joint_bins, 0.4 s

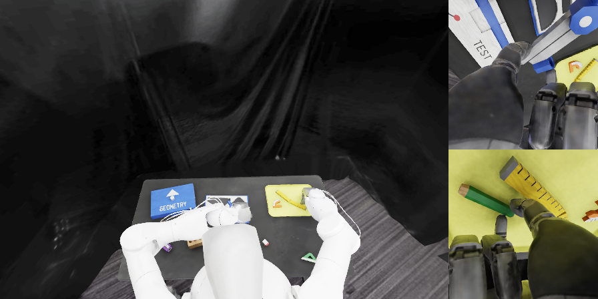R joints 83 -39 -48 41 -52 -5 -3, 564 -458 16, 2 3 -100, -85 53 0, 16, tips -42 -84 196, -40 -105 195, -22 -77 99, -3 -78 93, 16 -85 82. L joints 82 -32 0 108 -146 32 12, 412 -53 200, 44 6 -90, 37 -92 12, 36, tips -51 70 198, -51 116 198, -28 75 100, -8 77 94, 9 86 86. Camera -46 25 1231, 66 -2 -75, -7 -100 -3

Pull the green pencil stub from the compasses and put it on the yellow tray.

142 120 125 144 124 129 122 49 128 128 128 128 128 128 128 128 128 128 128 128 128 128 128 108 91 130 135 161 126 82 0 128 128 128 128 128 128 128 128 128 128 128 128 128 128 128
